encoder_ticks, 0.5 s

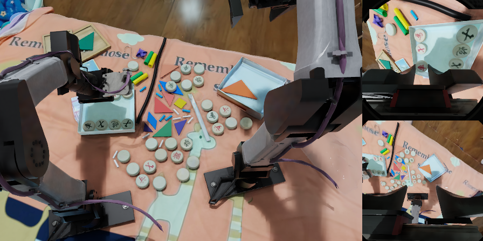R joints -11 86 111 -88 -4 -9, 276 -253 319, 45 -2 -89, -2 -100 1, 87. L joints -6 92 54 -32 20 95, 341 142 63, 28 -38 -88, -91 18 -36, 36. Camera -123 4 716, 43 -11 -90, -24 -97 0
1918,3032,3313,1047,1999,1940,87,1975,3099,2660,1686,2279,3130,36

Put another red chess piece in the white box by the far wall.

1918,3032,3313,1047,1999,1940,87,2023,3065,2638,1703,2285,3176,0
